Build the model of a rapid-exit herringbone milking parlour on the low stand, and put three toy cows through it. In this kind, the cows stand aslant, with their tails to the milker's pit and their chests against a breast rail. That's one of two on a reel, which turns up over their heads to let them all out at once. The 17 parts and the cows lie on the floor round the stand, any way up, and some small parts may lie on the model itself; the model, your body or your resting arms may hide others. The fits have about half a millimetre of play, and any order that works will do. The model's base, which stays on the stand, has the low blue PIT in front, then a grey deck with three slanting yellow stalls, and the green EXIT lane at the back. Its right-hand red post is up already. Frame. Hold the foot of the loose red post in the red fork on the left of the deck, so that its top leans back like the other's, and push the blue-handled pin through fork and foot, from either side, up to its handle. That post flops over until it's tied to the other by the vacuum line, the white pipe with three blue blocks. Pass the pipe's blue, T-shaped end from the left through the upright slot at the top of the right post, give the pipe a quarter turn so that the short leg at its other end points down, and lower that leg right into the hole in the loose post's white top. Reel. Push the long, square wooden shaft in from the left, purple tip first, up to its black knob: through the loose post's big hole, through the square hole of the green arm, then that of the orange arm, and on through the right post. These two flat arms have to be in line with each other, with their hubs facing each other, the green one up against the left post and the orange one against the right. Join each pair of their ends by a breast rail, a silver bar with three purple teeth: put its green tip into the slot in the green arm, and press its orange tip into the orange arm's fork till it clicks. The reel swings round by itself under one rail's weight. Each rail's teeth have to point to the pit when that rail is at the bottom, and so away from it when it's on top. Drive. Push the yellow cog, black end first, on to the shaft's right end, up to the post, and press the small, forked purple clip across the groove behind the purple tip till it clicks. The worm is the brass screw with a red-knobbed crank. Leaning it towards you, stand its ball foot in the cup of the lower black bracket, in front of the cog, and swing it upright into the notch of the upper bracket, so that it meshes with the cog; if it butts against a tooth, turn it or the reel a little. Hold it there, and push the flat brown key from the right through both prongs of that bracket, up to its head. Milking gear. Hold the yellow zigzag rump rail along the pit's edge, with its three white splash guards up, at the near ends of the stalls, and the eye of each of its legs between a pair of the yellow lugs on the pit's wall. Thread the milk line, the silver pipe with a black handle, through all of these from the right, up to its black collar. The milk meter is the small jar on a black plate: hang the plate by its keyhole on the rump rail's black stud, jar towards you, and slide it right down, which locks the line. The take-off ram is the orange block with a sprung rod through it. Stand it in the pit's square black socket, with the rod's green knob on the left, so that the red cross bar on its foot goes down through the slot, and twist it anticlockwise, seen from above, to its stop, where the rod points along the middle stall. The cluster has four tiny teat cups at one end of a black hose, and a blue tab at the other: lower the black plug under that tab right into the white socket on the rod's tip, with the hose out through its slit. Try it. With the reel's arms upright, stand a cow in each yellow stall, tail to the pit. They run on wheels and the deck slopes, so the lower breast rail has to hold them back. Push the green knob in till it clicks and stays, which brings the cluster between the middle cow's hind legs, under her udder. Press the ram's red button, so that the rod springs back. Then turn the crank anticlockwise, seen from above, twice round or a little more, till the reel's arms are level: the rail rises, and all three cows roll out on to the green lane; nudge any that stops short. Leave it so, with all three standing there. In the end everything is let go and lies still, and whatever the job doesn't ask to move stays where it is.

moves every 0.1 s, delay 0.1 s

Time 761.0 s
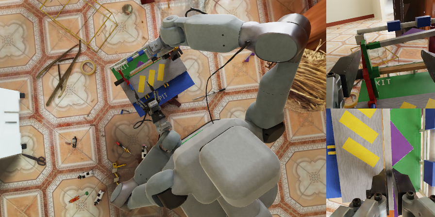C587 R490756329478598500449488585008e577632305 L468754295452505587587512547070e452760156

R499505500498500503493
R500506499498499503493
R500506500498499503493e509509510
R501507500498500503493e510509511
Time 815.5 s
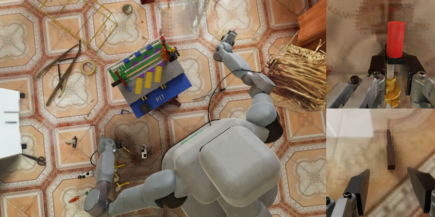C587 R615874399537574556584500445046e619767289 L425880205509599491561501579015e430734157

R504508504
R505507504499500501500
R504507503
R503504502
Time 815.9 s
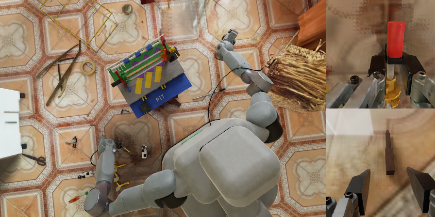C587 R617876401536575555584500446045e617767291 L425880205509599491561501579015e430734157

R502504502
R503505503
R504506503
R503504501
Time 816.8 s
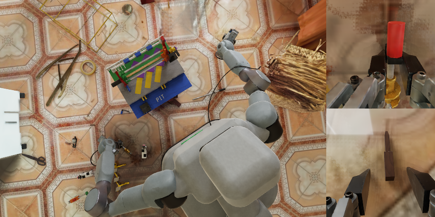C587 R618879403536576555584500446045e613766293 L425880205509599491561501579015e430734157

R500500500499500500460
R500499501500500500467
R501500500500500500486
R501500500500500500491
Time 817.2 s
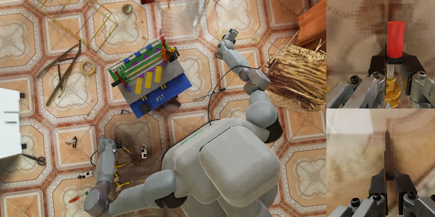C587 R618879403536576554584499446009e614766293 L425880205509599491561501579015e430733157

R501500500500500500491
R501500500500500500491
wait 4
R500482500 L500481500
R499464500 L500461500
R485452498500495504491 L504449497502504501490
R469452491500490509491 L512446495505508501490
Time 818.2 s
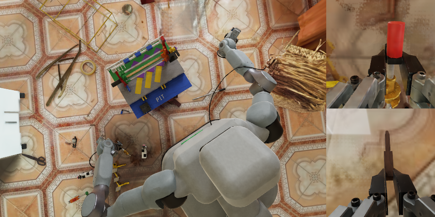C587 R619870402536577553584499446009e623764290 L425870203509599491561502579015e429726153

R465453484500487510491 L519446489505511501490
R463454481500486511491 L521446488505511502490
R462454480499485511491 L524446489506511501490
R463454479499486511491 L524446488506511501490
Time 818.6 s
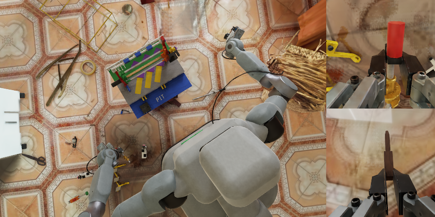C587 R609854395518581556591509458009e640758283 L429851198505600495570500571015e429707143

R464455478500487511491 L523446489506511502490
R464457476499486510491 L525446490507511503490
R465458473499487509491 L526446493509511503490
R465458473499488509491 L527447494510510503490
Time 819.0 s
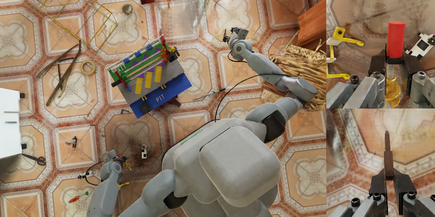C587 R593835384492583555595524478009e656744278 L437826193500600506582497557015e436676137

R464461471498487509491 L527451499513509503490
R465461472499487509491 L529454504515508504490e534438509
R470466477499489508491 L523471508513505503490e521462508
R475472481499491506491 L519486512511502501490
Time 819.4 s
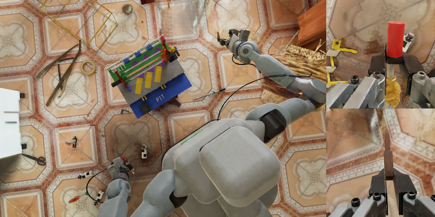C587 R580820373471582549593536494009e664733275 L446807194495596526589492545015e448651137

R478474484499492506491 L512491514512501502490
R485483489500495504491 L507494509507500501490
R486482491500495504491 L506500511507499500490
R480477487499493506491 L505502520511499502490
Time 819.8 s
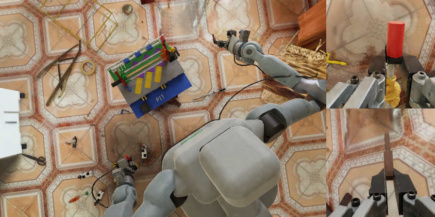C587 R572811366461581544590543502009e667728274 L451803199493592540590488543015e450649137

R477473486499492507491e506481504 L507505520512499502490
R485483491500494504491e505480507 L504504513507499501490
R486483491500494504491 L505502512507500501490
R481478486499493506491 L507499520511500502490
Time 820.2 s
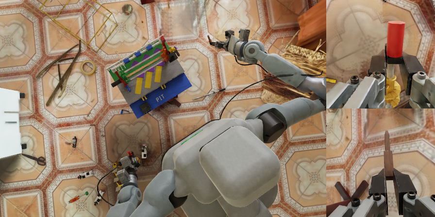C587 R564803361450578539586550510009e668722275 L453804206491585552589484542015e446656136

R477473485499492507491e503486503 L510501520512500502490
R485483491499495505491e503482507 L506501512507500501490
R487484491500494504491 L507499511506501501490
R482479486500492505491 L509494517510502503490
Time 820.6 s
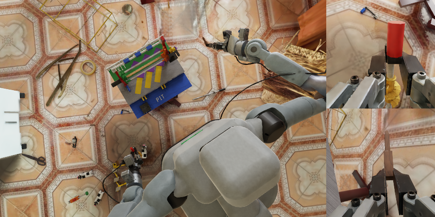C587 R557795356440574532580557517009e670717276 L456804213489577563590481539015e442663136

R478474484500491507491e502488504 L513495519511502502490
R485482490499495505491e501484506 L508498511506501501490
R487484490499495504491 L508495510506501501490
R482478486500492506491 L511490514508502503490
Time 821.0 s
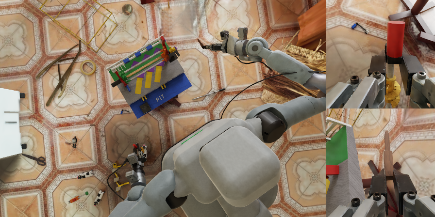C587 R550787351432569524573564524009e670713278 L460802219488568572591479535015e439669136

R478474483500491507491 L515491515509503503490
R486483491500495504491e500485507 L510494510506502501490
R481476486500492506491e499482511 L518486514508504503490e499513496
R473468476499488509491 L529472524514507506490e496521497
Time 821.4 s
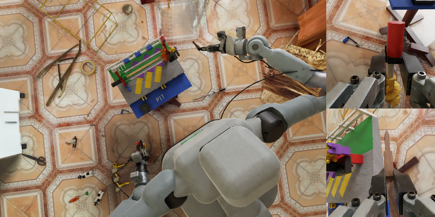C587 R543779345424563516565570531009e670711279 L465798224488560580594480529015e436675136

R475471479499490508491 L532471524513506504490
R482478486500493506491 L526476518510505504490
R485481488500494505491 L524476517509505504490
R490488491500495503491e498487508 L516484512506503502490
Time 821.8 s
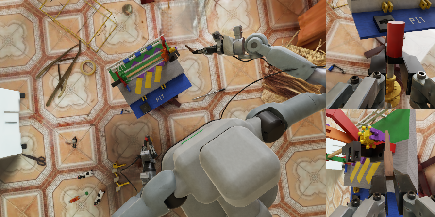C587 R534768337416555505552577537009e669707283 L477787232492544589597484517015e434682136

R496494496e499488506 L515486516506503503490
L519483522509505505490
L518484521508504504490
R499499502 L515487522508503504490
